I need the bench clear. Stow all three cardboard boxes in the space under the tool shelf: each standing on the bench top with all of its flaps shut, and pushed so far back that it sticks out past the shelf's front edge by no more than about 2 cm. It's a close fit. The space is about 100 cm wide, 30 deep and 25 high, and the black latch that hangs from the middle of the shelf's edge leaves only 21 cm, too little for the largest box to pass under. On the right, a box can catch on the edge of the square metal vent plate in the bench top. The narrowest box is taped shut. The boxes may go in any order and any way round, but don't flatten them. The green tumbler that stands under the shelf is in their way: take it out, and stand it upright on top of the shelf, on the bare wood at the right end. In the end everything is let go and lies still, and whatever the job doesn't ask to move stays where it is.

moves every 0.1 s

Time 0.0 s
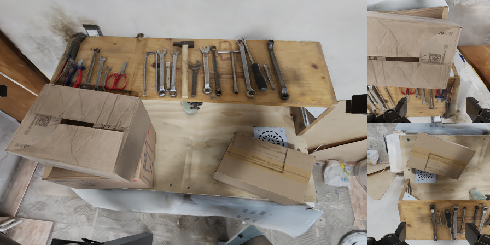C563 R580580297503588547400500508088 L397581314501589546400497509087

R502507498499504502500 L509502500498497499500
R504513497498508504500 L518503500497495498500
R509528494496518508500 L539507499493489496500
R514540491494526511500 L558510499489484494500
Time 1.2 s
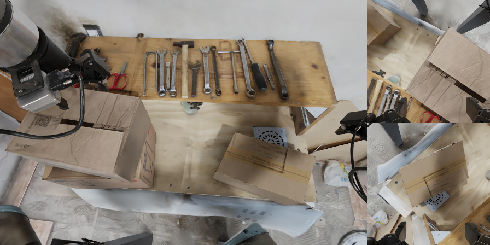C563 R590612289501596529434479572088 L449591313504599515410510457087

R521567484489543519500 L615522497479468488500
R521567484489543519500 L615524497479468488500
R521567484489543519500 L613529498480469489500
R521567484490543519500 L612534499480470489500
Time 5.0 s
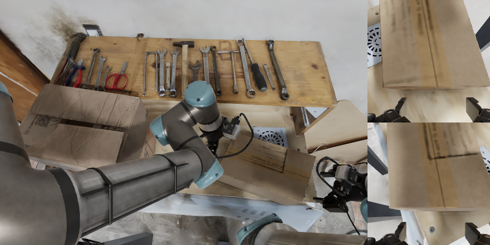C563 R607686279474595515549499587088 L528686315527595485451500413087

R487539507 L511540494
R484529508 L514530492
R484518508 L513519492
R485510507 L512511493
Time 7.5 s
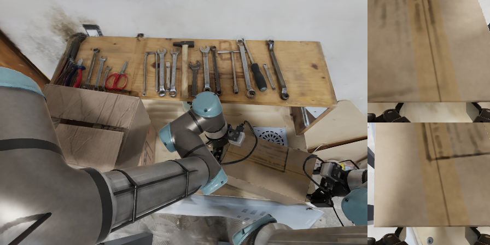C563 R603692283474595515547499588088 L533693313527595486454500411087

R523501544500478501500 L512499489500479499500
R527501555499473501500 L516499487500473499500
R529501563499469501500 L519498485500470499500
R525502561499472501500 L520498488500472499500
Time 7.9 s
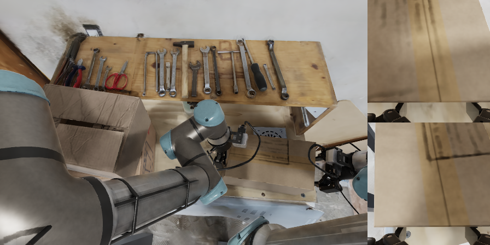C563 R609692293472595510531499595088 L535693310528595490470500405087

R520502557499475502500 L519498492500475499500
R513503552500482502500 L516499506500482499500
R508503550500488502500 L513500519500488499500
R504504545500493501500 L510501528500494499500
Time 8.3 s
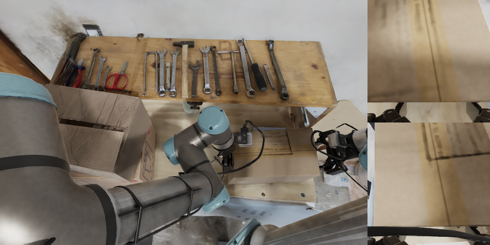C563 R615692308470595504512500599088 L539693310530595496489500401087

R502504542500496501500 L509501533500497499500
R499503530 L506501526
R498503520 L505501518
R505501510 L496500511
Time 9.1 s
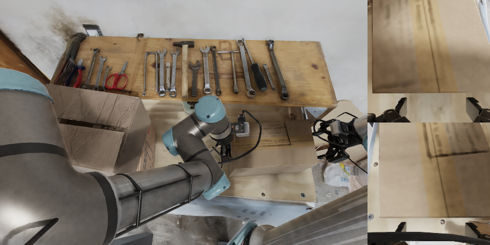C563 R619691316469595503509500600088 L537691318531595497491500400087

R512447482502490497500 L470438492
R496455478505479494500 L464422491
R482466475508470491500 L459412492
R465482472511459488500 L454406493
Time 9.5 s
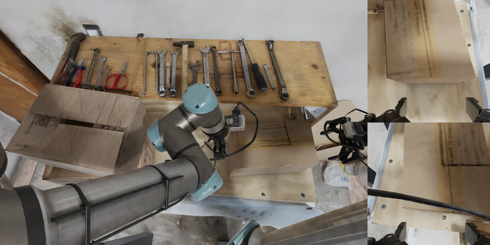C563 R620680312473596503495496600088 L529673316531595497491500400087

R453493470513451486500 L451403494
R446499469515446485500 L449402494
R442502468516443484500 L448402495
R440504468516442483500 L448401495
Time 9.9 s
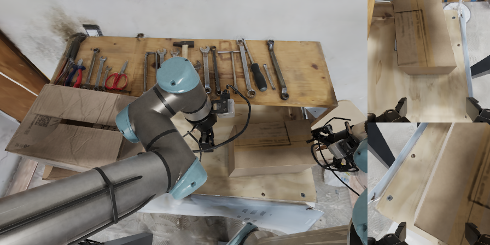C563 R608679305483598505453487587088 L517650315531595497491500400087

R439504467516441483500 L448401495
R438505467516441482500 L445402496
R438505467516441482500 L441405497
R438505468516441482500 L430414499
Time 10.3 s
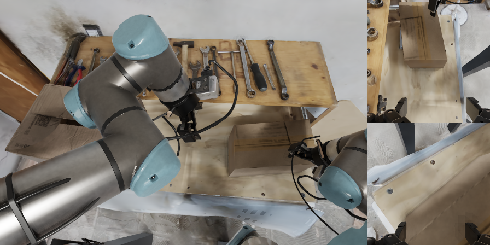C563 R593679297493599513416487552088 L504626314531595497491500400087

R439505469516442483500 L421423500500501500500
R445514473514448485500 L410440503
R451524476513453486500 L402455505500502500500
R465540485509466490500 L396471507500503500500
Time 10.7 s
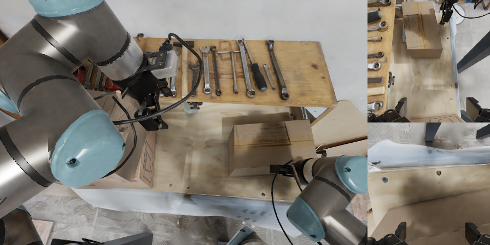C563 R581682291498597524401496510088 L484610314531595497490500400087

R476553492506478493500 L393483508500503500500
R486550506503488496500 L390493508500503500500
R493542517502494498500 L389499509500503500500
R497529527503497500500 L388501509500503500500
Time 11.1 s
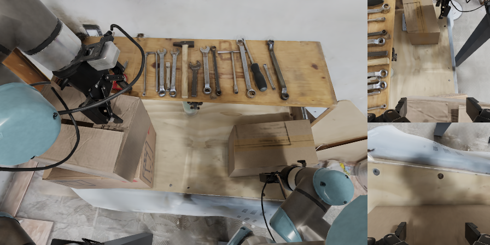C563 R577693291499596528400500495088 L458607317531595496488500401087

R500518534503499500500 L388503510500503500500
R503510543507499501500 L388503510500503500500
R504506550510500501500 L388503509500503500500
R506503560515500501500 L388503510500503500500
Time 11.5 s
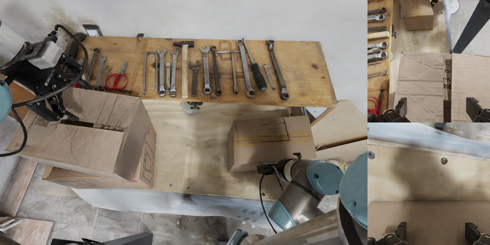C563 R577697301498595533400500495088 L431608319530595495486500401087

R507502568518500501500 L389502510500504500500
R508502575520500501500 L388503510500504500500
R509502579521500501500 L388503510500504500500
R509502581522500502500 L392503510500503499500
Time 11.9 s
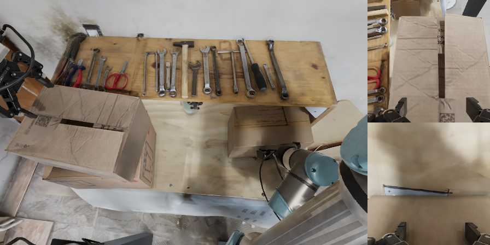C563 R579697318498588547400501495088 L404608322530595495482500402087

R509501582522500502500 L395503510
R509501582522500502500 L408512508500502500500
R508501581521500502500 L420521507
R507501570516500501500 L441528505
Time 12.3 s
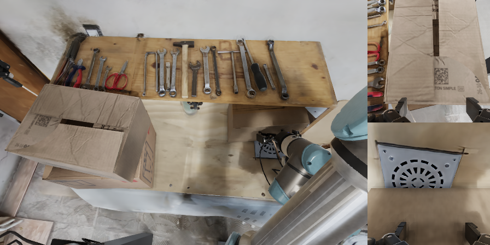C563 R582697338497578562400500495088 L382610324530595494481500402087

R506502559511500501500 L459532504
R503502540506500501500 L475526503
R502502525 L486519501
R500501513 L493512501
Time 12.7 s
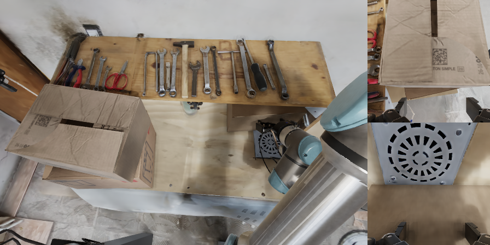C563 R583697349497573568400500495088 L374616324530595494481500402087

R499502506 L497507500
R499502502 L498504500
R499502501 L499503500
L499502500
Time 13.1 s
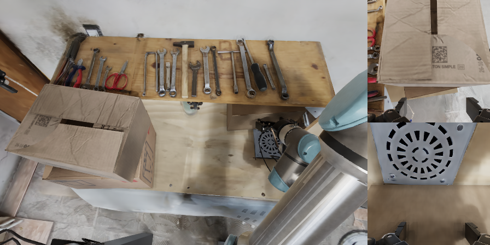C563 R583697351496573568400500495088 L373617324530595494480500402087

hold
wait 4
R497499491
R495499482
R486500464
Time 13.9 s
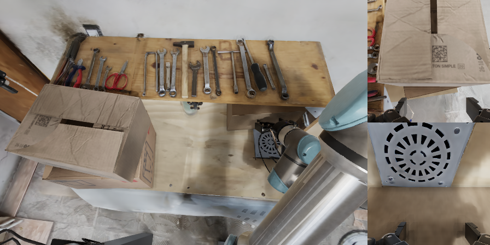C563 R582698349496573568400499495088 L373618324530595494480500402087

R479499449
R461501451503500499500
R444504457505500499500
R424508474508501499500
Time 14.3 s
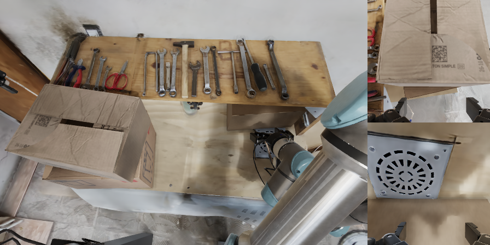C563 R574698338496572569400500495088 L373618324530595494480500402087

R410511488510502500500
R399512498511502500500
R393513504512502500500
R389514507513502501500
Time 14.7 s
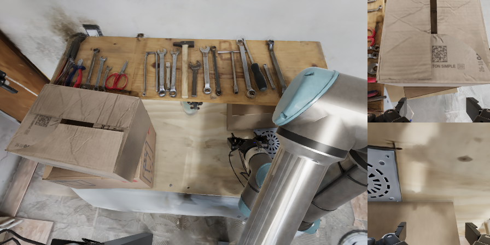C563 R554701336497567574400500496088 L373618324530595494480500402087

R387514508513502501500
R386514509513503501500
R386514509513503501500
R393514516512503501500
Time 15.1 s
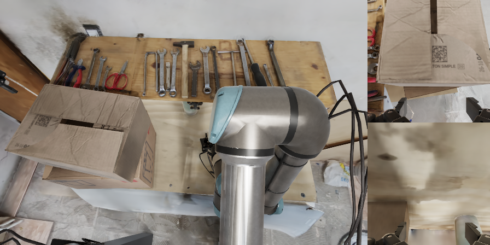C563 R524705339499558581400501498088 L373618324530595494480500402087

R399514523512502501500
R423515540509502501500
R444515555507501500500
R466513556504501500500
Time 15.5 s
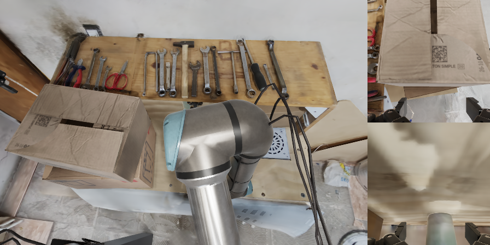C563 R504709347500552586400500500088 L373618324530595494480500402087

R481510553
R491507538
R496504525
R498502514
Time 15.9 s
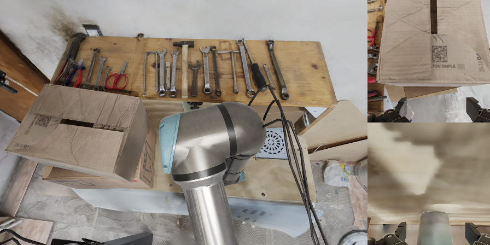C563 R501711357500550586400500500088 L373618324530595494480500402087

R500501507
R500500503
hold
hold
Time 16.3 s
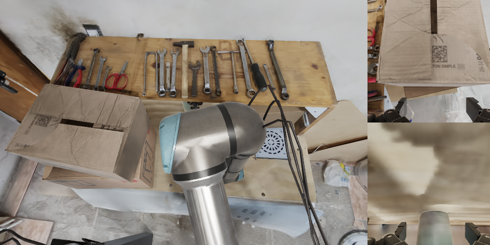C563 R501711359500550586400500500088 L373618324530595494480500402087

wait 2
R500500507
R500500513
R498500528
R497500540
R497500547
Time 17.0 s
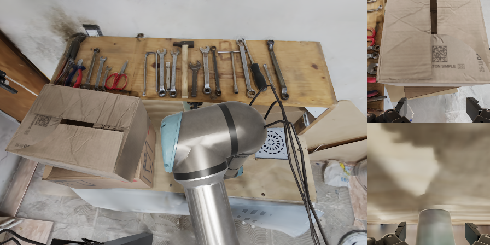C563 R501711363501550586400500501088 L373618324530595494480500402087

R497499549
R498499547
R499500544
R499500538
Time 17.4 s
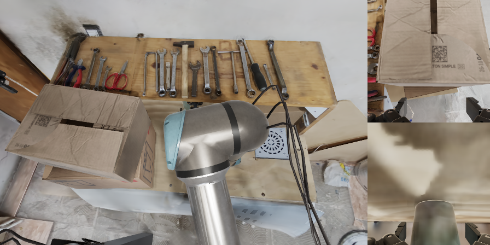C563 R500711376501550586400500501088 L373618324530595494480500402087

R500500534
R500500524500499500462
R500500516500499500462
R500500509500499500462
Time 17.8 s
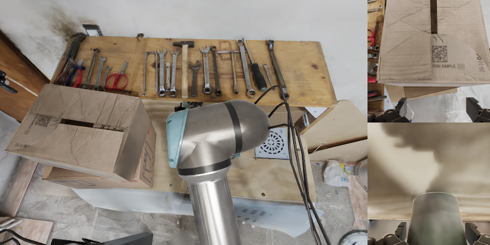C563 R500711382500550586400500501088 L373618324530595494480500402087

R500500505
R500497501500500500473
R499493498500500500473
R499490495500500500474
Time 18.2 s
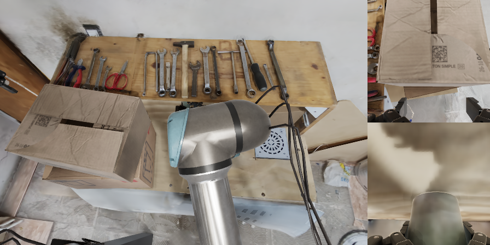C563 R500711383500550586400500500077 L373618324530595494480500402087

R499487494
R499488495
R499490496
R499493497
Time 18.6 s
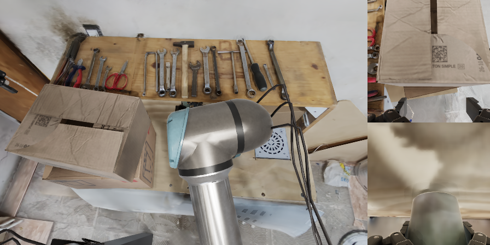C563 R500709382500551586400500500077 L373618324530595494480500402087

R499495498
R499497498
R499497499
R499498499
R500498499
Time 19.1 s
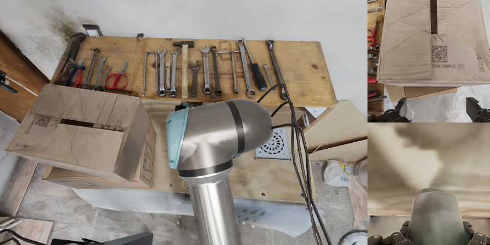C563 R500708382500550586400500500077 L373618324530595494480500402087

hold
hold
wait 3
R500500492
R500500483
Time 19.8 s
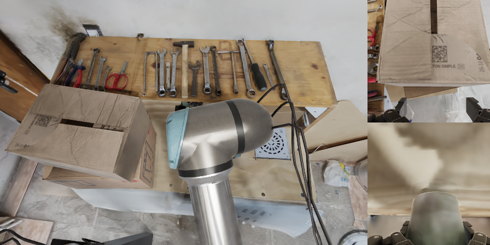C563 R500707381500550586400500500077 L373618324530595494480500402087

R500500463
R499499445
R499498424
R499498409
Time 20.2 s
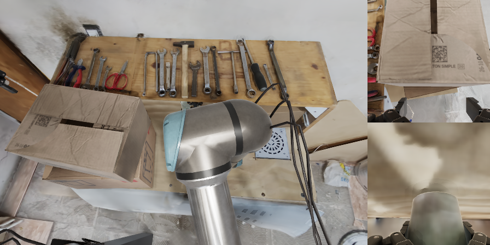C563 R500707372500550586400500500077 L373618324530595494480500402087

R499497400
R500496396
R505484406
R510472416
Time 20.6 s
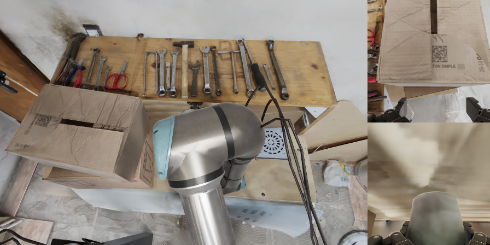C563 R500706346500550587400500500077 L373618324530595494480500402087

R518453439
R524434459
R530418475
R535408485
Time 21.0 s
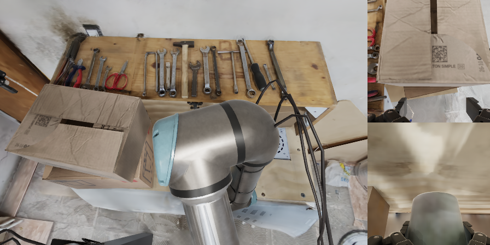C563 R505691334500550587400499500077 L373618324530595494480500402087

R537403490
R539400493
R539398494
R540398494
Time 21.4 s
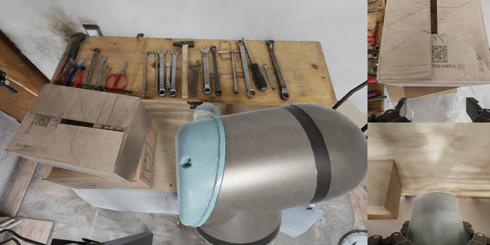C563 R514667333500550587400499500077 L373618324530595494480500402087

R540398494
R540398493
R548404498
R555410503500501499490
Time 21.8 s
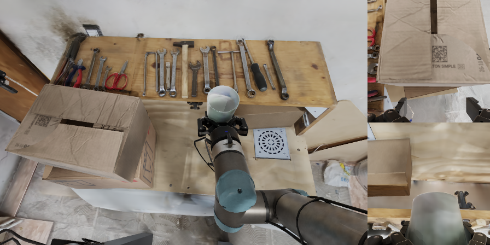C563 R525643332500550587400499500077 L373618324530595494480500402087

R569432515500503499490
R581452525500505499490
R590471535500507499490
R596485542500508500490
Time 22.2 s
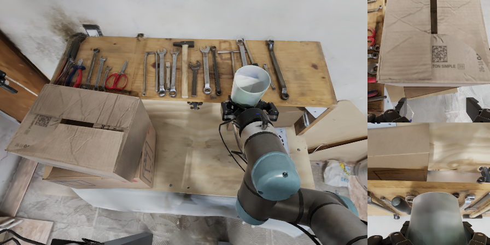C563 R542629338503550587400500504077 L373618324530595494480500402087

R600494545500508500490
R601499547500508500490
R602503548500508500490
R603504549499509499490
